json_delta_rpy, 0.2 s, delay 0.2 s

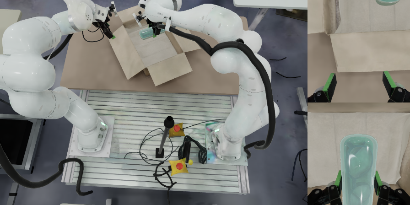R 537 77 127, -5 9 -99, 89 46 0, 60. L 492 312 160, 18 -32 -93, -87 -49 0, 87. Camera -277 25 1095, 35 2 -94, 6 -100 0

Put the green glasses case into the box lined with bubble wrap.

{"right": {"position": {"x": 2.2, "y": 4.7, "z": -24.8}, "grip": 0.23}}
